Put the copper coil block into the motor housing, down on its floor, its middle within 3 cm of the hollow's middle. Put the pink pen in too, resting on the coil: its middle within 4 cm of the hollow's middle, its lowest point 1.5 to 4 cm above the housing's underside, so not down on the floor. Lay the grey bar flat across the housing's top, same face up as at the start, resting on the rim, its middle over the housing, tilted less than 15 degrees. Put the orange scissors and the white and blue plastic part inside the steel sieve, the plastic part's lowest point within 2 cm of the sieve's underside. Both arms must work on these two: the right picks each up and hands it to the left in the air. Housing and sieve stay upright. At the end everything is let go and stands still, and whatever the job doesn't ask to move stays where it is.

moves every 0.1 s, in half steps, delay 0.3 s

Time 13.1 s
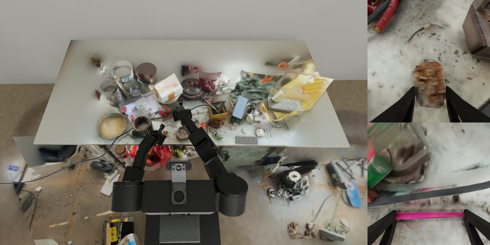C562 R498826438492590542598500518084e542765354 L466823398537577552582500442039e417792301

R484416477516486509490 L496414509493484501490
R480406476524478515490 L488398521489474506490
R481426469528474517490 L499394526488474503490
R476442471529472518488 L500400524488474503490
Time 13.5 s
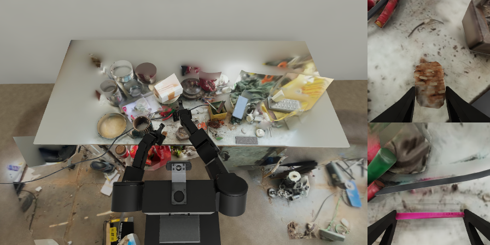C562 R498821435492592539598500518084e545767352 L464820396532582547584499445039e418792303

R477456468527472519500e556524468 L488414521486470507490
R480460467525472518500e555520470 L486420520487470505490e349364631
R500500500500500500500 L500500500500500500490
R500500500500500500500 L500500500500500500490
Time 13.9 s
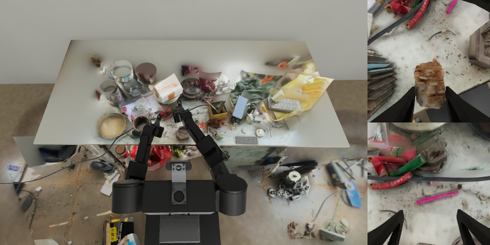C562 R494810429475583550593507536068e555774346 L462804399519590539594494466039e422790312

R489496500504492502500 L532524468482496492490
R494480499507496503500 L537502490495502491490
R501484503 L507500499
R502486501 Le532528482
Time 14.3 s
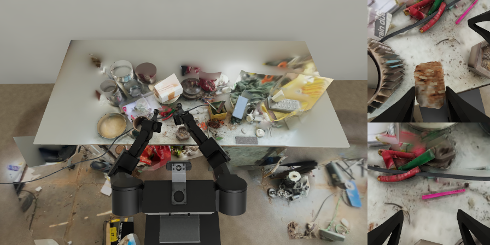C562 R493811427470581551591507542068e559775344 L461798401517592537597492475039e406778324

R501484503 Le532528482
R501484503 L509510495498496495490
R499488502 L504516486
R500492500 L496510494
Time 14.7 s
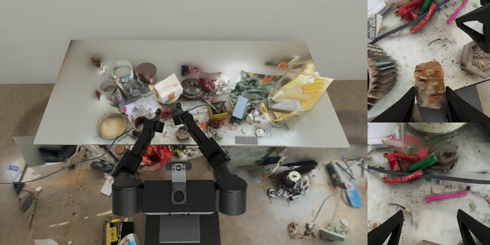C562 R493810427469580551590508543068e559775344 L463797400518592536596492473039e410779324

L495506498
L496504500
L495500502
hold
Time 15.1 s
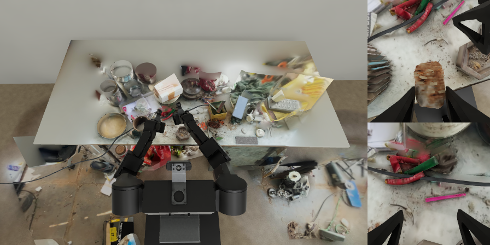C562 R493808427468579553590507543068e560775344 L465797400521591536596488474039e412782323

hold
hold
hold
hold
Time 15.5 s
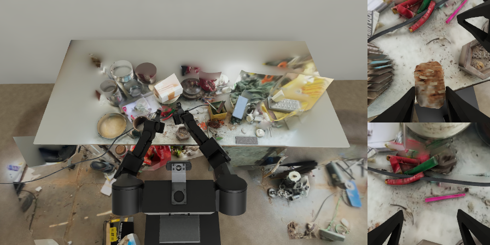C562 R493808427468579553590507543068e560775344 L464798400520591536596489474039e412782322

hold
R502504501 L484486506495496506490
R505506502501498498500 L466472513491490511490
R513512506500494496511 L449452525494492519490
R520518509499492493511 L437438537498488523490e417358587
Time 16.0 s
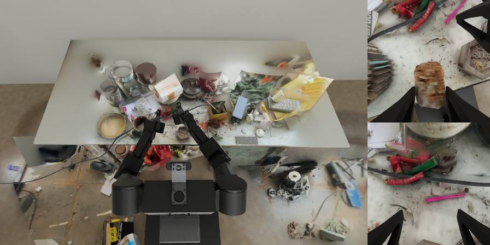C562 R493808427468579553590507543068e560775343 L464798399520592535596488476039e411780324

R526522512499492493515 L440454532489486519490e439362578
R527524514499492493510 L433468531484480517490
R524520520499494493517 L417476539482472516490
R521518521499494493513 L416478536479470512490
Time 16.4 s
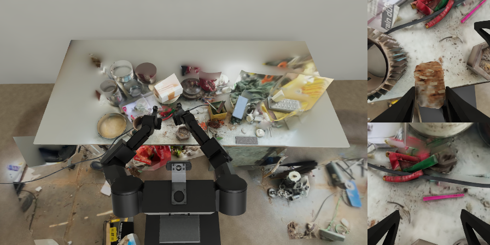C562 R494810427467579552587505548080e562775344 L457792402509596527599494486039e399761337

R513522519499496493508 L412472539480470515490
R513526519498498495500 L415470538483470514490e491394535
R509520513 L436476530492480512490
R503516512 L441490524493482510490
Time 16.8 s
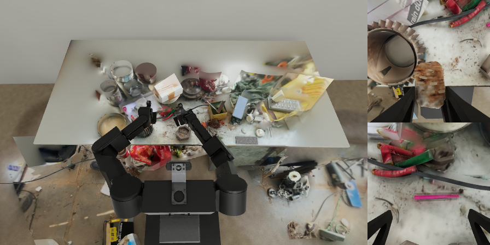C562 R497813429466580550585502553098e564773345 L446789407500599512600500502039e394742347

R497514512 L450504515488482508490
R496514514499500497500 L450500519489482506490e506454516
R494510508 L464486521496488505490e504452515
R489504506 L475490517502494505490
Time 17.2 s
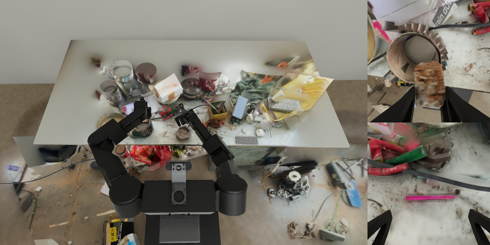C562 R499817431468580550584501554098e564772346 L436788410492600502599507515039e394730351

R486502507 L487504509
R486500507 L491512500
R489502506 L495514498e507476510
R489500506 L497520497496498500490e508472512
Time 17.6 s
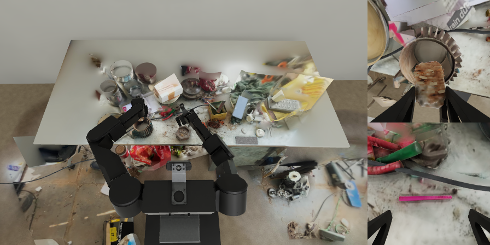C562 R500819432469581550585500553098e564771347 L431789413490599499597510520039e395725353

R489502506 L482504505499498508490
R487500505 L490490517504496502490
R487498505 L496490514
R487498505 L497490507e502480505
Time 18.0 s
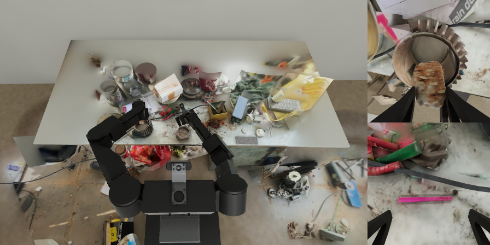C562 R500819433469581550585500553098e563771347 L431795411490599495597510520039e396724354

R489498504 L498490505e502480505
R492498503 L494484508
L496484509
L494484508
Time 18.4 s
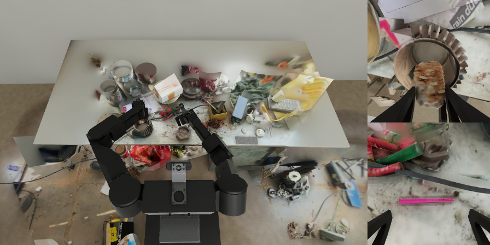C562 R499819433468581550585500553098e562771348 L431795412491599496597510521039e397723355

L495488506
L497494503
L496498500
hold
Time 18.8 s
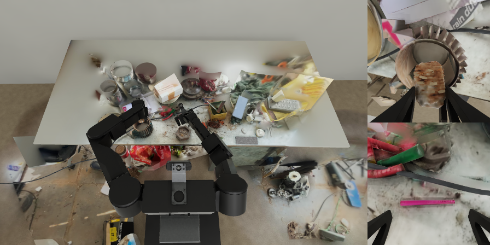C562 R499819433469581549584500554098e562770348 L431794412490599496597510521039e397722355

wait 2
R497504501 L498504499
R497506501 L496510498
R496510500 L495516496499498502490
R497512503498498499500 L494522493e505492504
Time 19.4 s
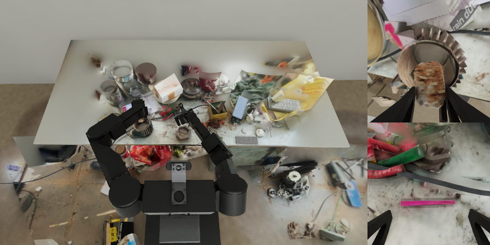C562 R499819433468581550584500554098e561770348 L431793413490599497597510521039e397721355

R497514503 L493526490e503492503
R500510504 L487514494
R497510501496500498500 L493508501
R497510501 L496510500
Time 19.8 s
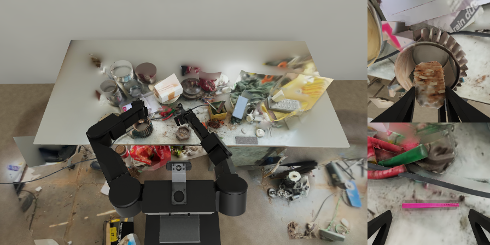C562 R497821434468581549584500555098e560770349 L430796412490599497597510522039e397721356

R499506502 L496510498
L497510497e502496501
R503504499 L498510495e502496501
L497504497
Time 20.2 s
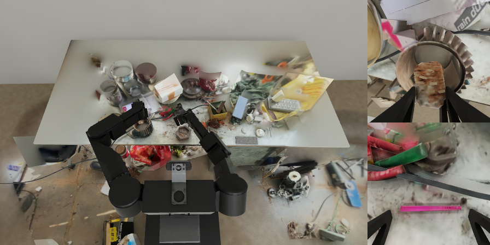C562 R497822434468582548584500555098e559769350 L429797412489599497597511522039e397721356

hold
hold
hold
R502502501 L497518501
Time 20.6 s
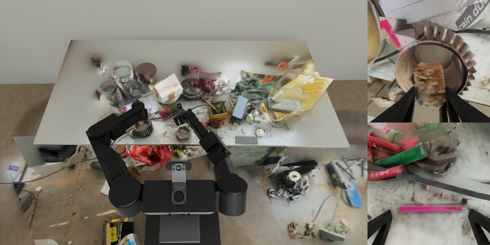C562 R497823434468582548584500555098e558769350 L429798412489599497597511522039e398721356

R501504503 L495536502
R498506504 L492554494
R496506505 L496568485
R494502504 L505554485
R495504506 L508542488
R497506507 L505538494
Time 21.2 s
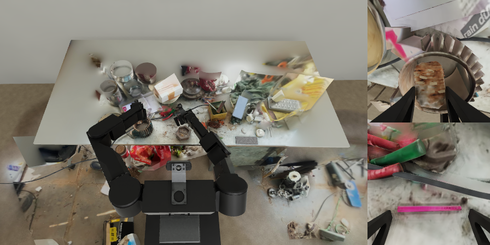C562 R497824435469582548584500554098e558769350 L426802414488599499597512523039e398722356

R498506505 L506542487
R496504505 L507544484
R496504505 L508536486
R495504506 L509532489
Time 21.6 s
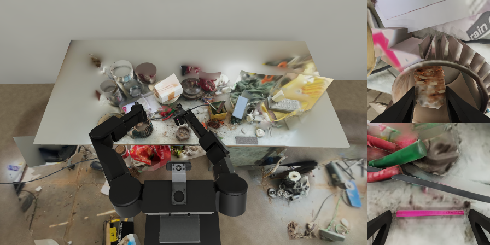C562 R496825435468582548584501555098e557768351 L425808414488599499597512523039e399726356

R498504504 L509526489
R500504500 L508528488
R500504500 L509530489
R500506500 L508534486
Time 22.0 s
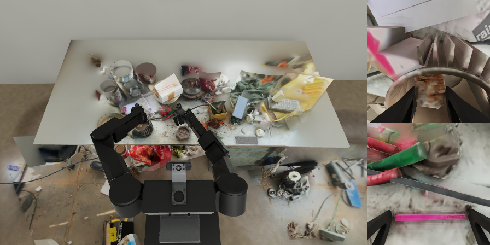C562 R496826436468582548584501555098e555767352 L425812413488599498597512523039e400728356

R500506500 L508528486
R501506498 L510522487
R501506498 L509516489
R501506498 L509516489
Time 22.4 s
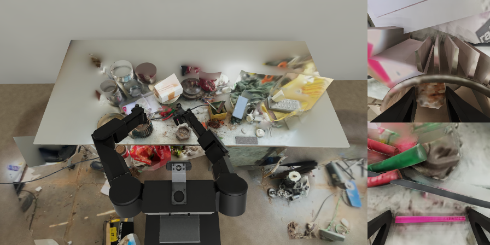C562 R496826437468582548584501555098e555767352 L425814413488599498597512523039e400729356

R502506496 L512516488
R502506496 L512516488
R501504498 L509514491
L505508494
R501504498
R501504498
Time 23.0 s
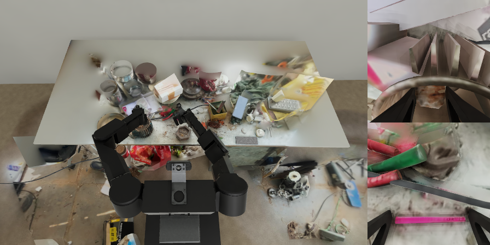C562 R495826437468582548584501555098e555767352 L425816412488599497597512522039e401730356

R501504498
R501504498
R501504498500500500471 L501502498500500500514
R501502498500500500471 L501500498500500500507
R498500499500500500482 L500500500500500500506
R500498500500500500486
